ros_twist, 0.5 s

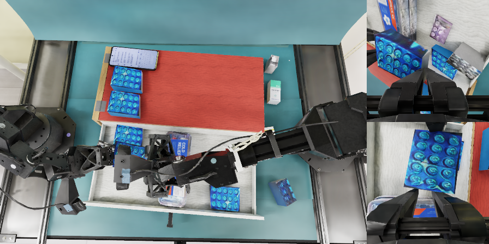R -94 99 153, 17 46 -87, 98 -1 18, 18. L -78 200 157, 20 -53 -82, -4 84 -55, 0. Camera -163 5 806, 28 0 -96, 2 -100 1

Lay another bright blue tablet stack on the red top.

right_twist: {linear: {x: 0.099, y: -0.099, z: 0.000}, angular: {x: 0.02, y: -0.01, z: -0.02}}
right_gripper: {position: 0.019}
left_twist: {linear: {x: 0.097, y: -0.101, z: 0.002}, angular: {x: -0.02, y: -0.01, z: -0.02}}
left_gripper: {position: 0.000}
